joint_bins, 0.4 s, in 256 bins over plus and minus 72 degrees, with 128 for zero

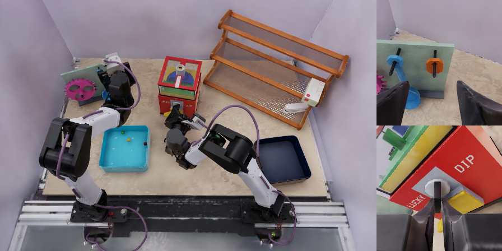R joints 58 131 61 74 68 45, 389 37 104, 98 -18 1, -11 -66 -74, 9. L joints -16 99 55 38 -38 -6, 493 275 206, 92 39 -10, 39 -92 5, 64. Camera -155 3 963, 48 -2 -88, 0 -100 2

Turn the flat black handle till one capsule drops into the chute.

130 132 142 119 130 51 1 128 128 128 128 128 128 180
